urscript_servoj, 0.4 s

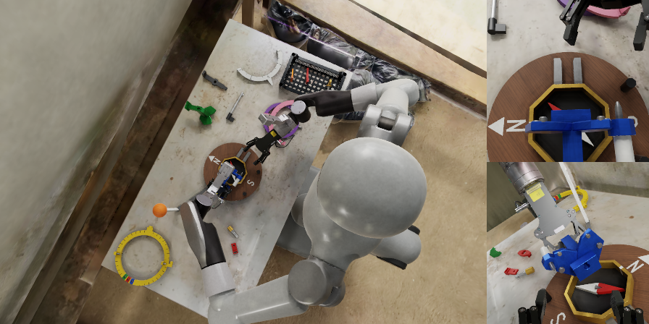R joints -14 44 -28 -98 45 -2 35, 312 -68 134, 42 88 -22, 78 -48 -41, 69. L joints -52 42 78 -87 -12 25 -57, 371 84 93, -7 -46 -89, -99 14 1, 18. Camera 256 127 1434, 6 -12 -99, -91 -42 0
servoj([-0.2366, 0.7756, -0.4891, -1.7168, 0.7932, -0.0270, 0.6039]) # right
rq_move(0) # right
servoj([-0.9160, 0.7265, 1.3583, -1.5266, -0.2094, 0.4380, -0.9862]) # left
rq_move(189) # left

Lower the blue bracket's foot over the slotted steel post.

servoj([-0.9061, 0.7184, 1.3625, -1.5088, -0.2050, 0.4238, -0.9755]) # left
rq_move(255) # left
